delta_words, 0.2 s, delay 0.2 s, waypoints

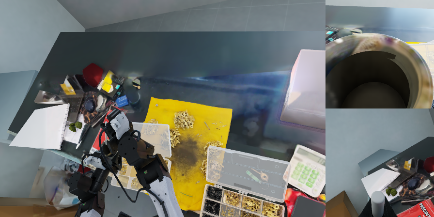R -407 511 187, -85 -7 51, 42 50 76, 5. L -495 705 147, 24 29 93, 97 2 -25, 71. Camera 875, -33 87 38, 94 35 0

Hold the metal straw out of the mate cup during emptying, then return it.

R left 7 down 14 away 2 tipnear 1 close 5 L right 13 up 6 near 5 tipaway 1 cw 3 tipright 2 close 41
